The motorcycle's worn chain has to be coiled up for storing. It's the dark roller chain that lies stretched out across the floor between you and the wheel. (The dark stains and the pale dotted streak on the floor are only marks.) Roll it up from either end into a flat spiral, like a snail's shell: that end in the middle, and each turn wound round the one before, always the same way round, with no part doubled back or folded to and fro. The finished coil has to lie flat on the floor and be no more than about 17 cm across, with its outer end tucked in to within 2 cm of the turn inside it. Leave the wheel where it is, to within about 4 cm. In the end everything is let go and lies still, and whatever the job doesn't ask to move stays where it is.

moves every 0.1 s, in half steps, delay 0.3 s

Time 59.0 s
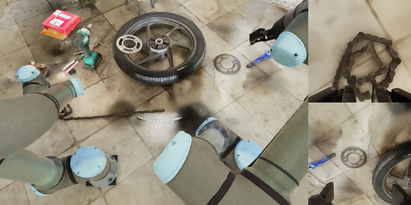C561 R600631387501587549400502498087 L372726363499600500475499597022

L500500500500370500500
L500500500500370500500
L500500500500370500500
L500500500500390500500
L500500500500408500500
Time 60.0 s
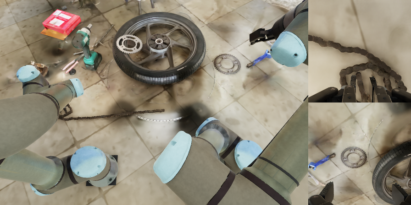C561 R600631387501587549400502498087 L372726363499600499405499469022

L499508506
L497512510
L498510508
L498510508
L498508503
L499510502
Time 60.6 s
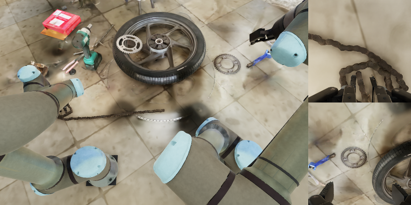C561 R600631387501587549400502498087 L371728364499600499405499469022

L500508500
L501508498
L500508500
L500508500
L500508500
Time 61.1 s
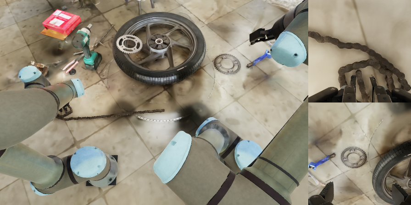C561 R600631387501587549400502498087 L371730365499600499405499469022

L501506498
L501506498
L501506498
L501506498
L500506500
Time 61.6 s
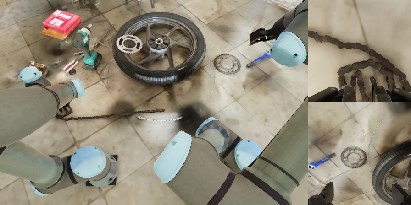C561 R600631387501587549400502498087 L371731365499600499405499469022

L500508500
L500508500
L500504500
L501502498500524500493
L501502498500548500493
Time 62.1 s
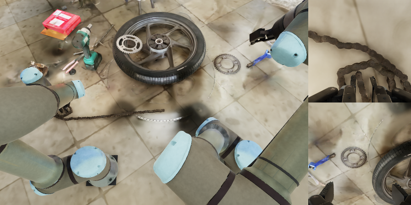C561 R600631387501587549400502498087 L371732365499600499405499469022

L501502498500590500493
L500500500500612500500
L500500500500630500500
L500500500500630500500
L500500500500630500500
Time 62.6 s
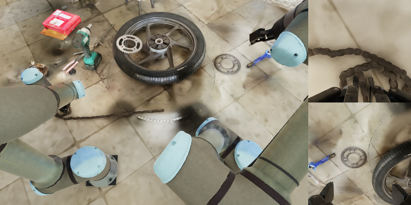C561 R600631387501587549400502498087 L371732365499600499401499515016

L500500500500630500500
L500500500500630500500
L500500500500632500500
L500500500500632500500
L500500500500630500500
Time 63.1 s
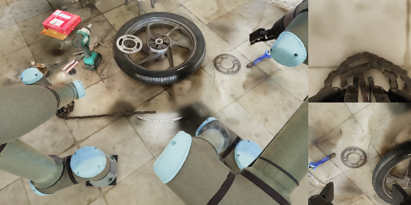C561 R600631387501587549400502498087 L371732365499600500453499588016

L501500498500630500500
L501500498500630500500
L501500498500630500500
L500500500500630500500
L500500500500630500500
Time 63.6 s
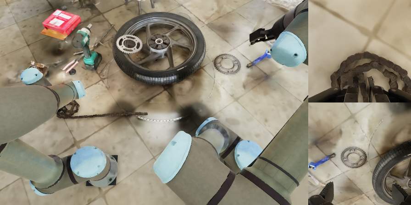C561 R600631387501587549400502498087 L371732365500600501561499579016

L500500500500632500500
L500502500500630500500
L498502499500630500500
L498500499500630500500
L499500497500632500500
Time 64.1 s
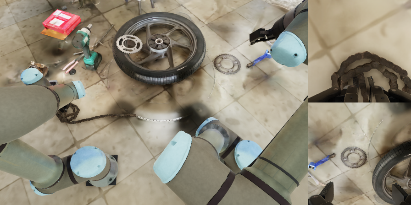C561 R600631387501587549400502498087 L371732365501600501599499487016

L500500500500630500500
L500500500500630500500
L500500500500630500500
L500500500500632500500
L500500500500630500500
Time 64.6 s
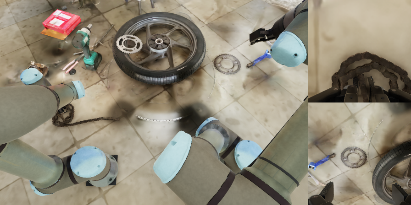C561 R600631387501587549400502498087 L371732365501600500540499408016

L500500500500630500500
L500500500500630500500
L500500500500632500500
L500500500500630500500
L500500500500630500500
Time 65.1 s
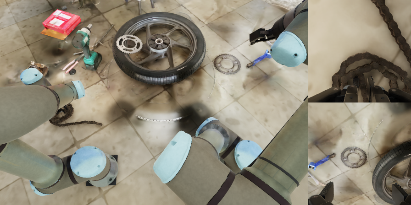C561 R600631387501587549400502498087 L371732365500600499450499413016

L500500500500630500500
L500500500500632500500
L500500500500630500500
L500500500500630500500
L500500500500630500500
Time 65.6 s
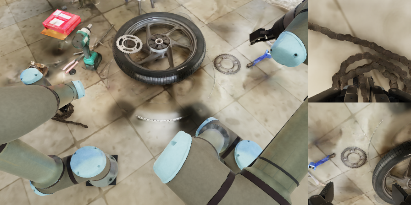C561 R600631387501587549400502498087 L371732364499600499400499499016

L500500500500632500500
L500500500500632500500
L500500500500630500500
L500502500500630500500
L500502500500630500500
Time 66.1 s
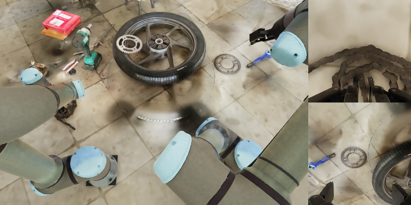C561 R600631387501587549400502498087 L371732365499600500458499591016

L500500500500632500500
L500500500500630500500
L501500498500630500500
L500500500500630500500
L500500500500632500500
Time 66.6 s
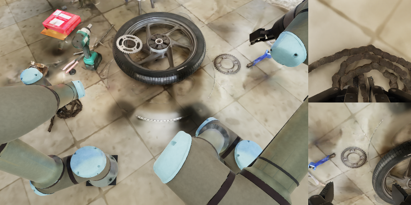C561 R600631387501587549400502498087 L371732365500600501557499582016

L500500500500632500500
L500500500500630500500
L500502500500630500500
L500502500500606500500
L500502500500584500500
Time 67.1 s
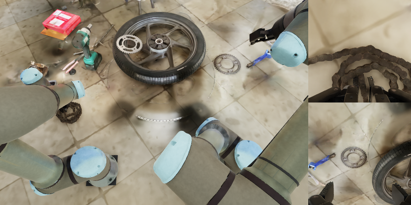C561 R600631387501587549400502498087 L371732365501600500600499493016

L501500498500542500500
L501500498500518500500
hold
hold
hold
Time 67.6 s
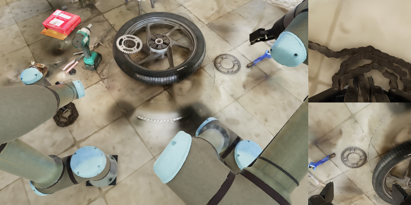C561 R600631387501587549400502498087 L371732365501600500580499440016

hold
hold
hold
hold
hold
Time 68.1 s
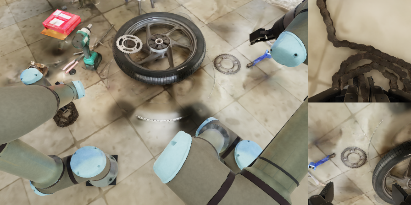C561 R600631387501587549400502498087 L371732365501600500580499440015

hold
L500502500500506500500
L500502500500512500500
L500502500500528500500
L500504500500538500500
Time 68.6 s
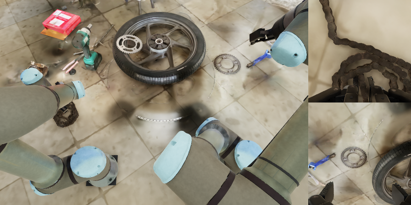C561 R600631387501587549400502498087 L371732365501600500580499440015

L500504500500558500500
L500504500500572500500
L501502498498592499500
L501502498498602499500
L500500500500500500500
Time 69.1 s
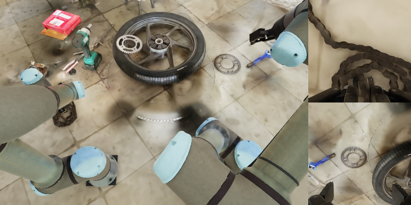C561 R600631387501587549400502498087 L371733365501600500560500420016

L500500500
L505492496500466500500
L505492496
L505494496
L500500500500516500500
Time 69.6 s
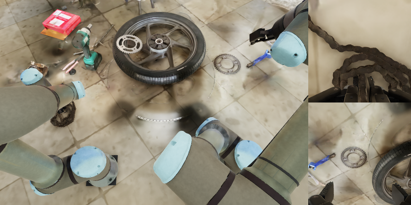C561 R600631387501587549400502498087 L371732365501600500554500416015

L500500500498532499500
L500500500498570499500
L500500500497596501500
L498500499500616500500
L498500499500614500500
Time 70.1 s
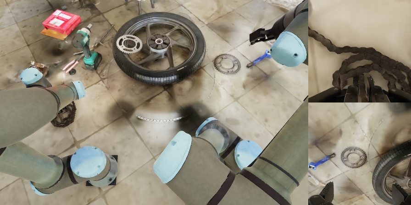C561 R600631387501587549400502498087 L372731364501600500542500409015

L498500499500614500500
L500500500500614500500
L500500500500614500500
L500500500500614500500
L500500500500588500500
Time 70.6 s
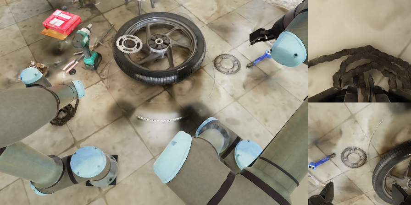C561 R600631387501587549400502498087 L372731364500600499450499413016

L500500500500564500500
L500500500500528500500
L500500500500512500500
hold
hold
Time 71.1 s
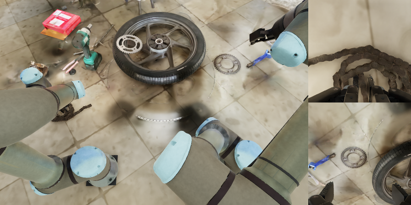C561 R600631387501587549400502498087 L372731364500600499408499460016

hold
hold
hold
hold
hold
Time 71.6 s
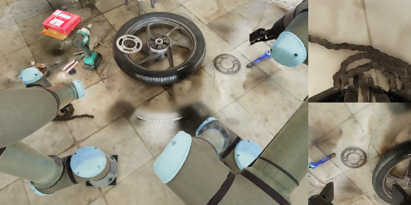C561 R600631387501587549400502498087 L372731364500600499408499460016

hold
hold
hold
hold
hold
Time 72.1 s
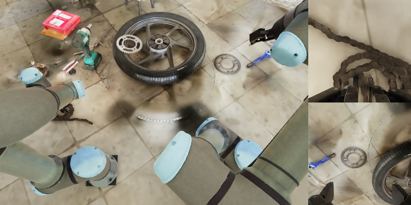C561 R600631387501587549400502498087 L372731364500600499408499460016

hold
hold
L500500500500494500500
L500500500500488500500
L500502500500476500505
L500502500500468500505
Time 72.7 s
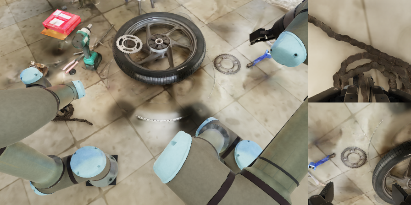C561 R600631387501587549400502498087 L372731364500600499409499460015

L500502500500462500506
L500502500500460500500
L500500500500470500500
L500500500500482500500
L500492500
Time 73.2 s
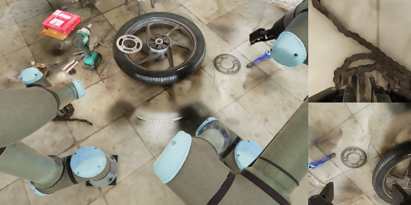C561 R600631387501587549400502498087 L372731364500600499419499441020

L499486502
L499470502
L499462502
L499470502
L499488502
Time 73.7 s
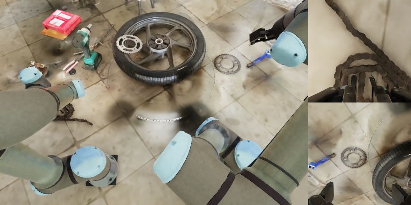C561 R600631387501587549400502498087 L372729364500600499426499433021

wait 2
L500500500500498500500
L502498497500492500500
L505498491500486500500
L510498487500478500500
L512498484500472500500
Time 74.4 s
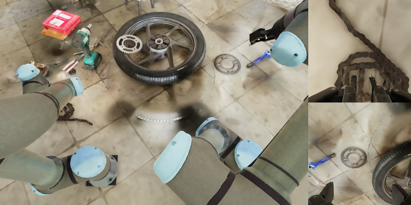C561 R600631387501587549400502498087 L372726364500600499427499432021

L514496481500464500500
L516496477500458500500
L518496474500454500500
L519498472500450500500
L520498470500448500500
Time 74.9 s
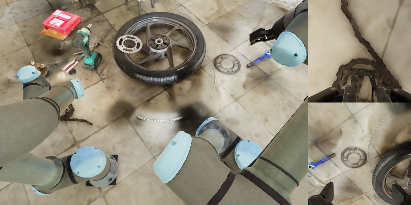C561 R600631387501587549400502498087 L374725361500600499442499418021

L521500469500446500500
L521500469500444500500
L521500466500442500500
L520500468500442500500
L518502466500444500500
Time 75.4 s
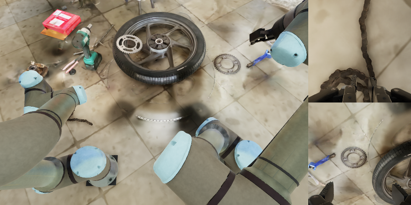C561 R600631387501587549400502498087 L379725354500600499483499401021

L519504469500446500500
L517504468500448500500
L517504473500452500500
L514504473500456500500
L513504478500460500500
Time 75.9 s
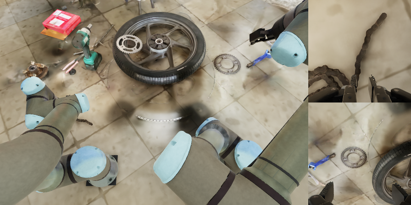C561 R600631387501587549400502498087 L383725347501600500527500404021

L510504480500466500500
L508504484498472499500
L506504487498480499500
L505502491500488500500
L502502497
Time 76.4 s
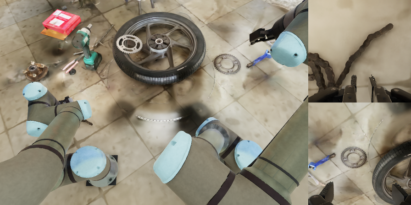C561 R600631387501587549400502498087 L386726342501600500555499416021

hold
hold
hold
hold
L500510504500496500480
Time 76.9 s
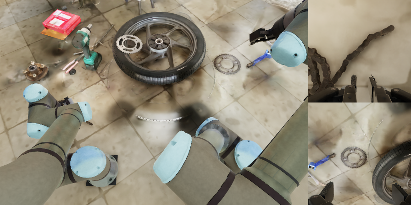C561 R600631387501587549400502498087 L386726341501600500559499419021

L502522508500492500480
L503528511498486499480
L503528511500484500494
L501520514500482500500
L502516520500480500500
L502506527498472499500
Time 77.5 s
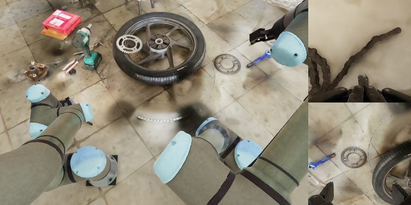C561 R600631387501587549400502498087 L387730342501600500564499423001

L504502533500464500500
L503498525500470500500
L503500525500470500500
L504500528500468500500
L505500526500470500500
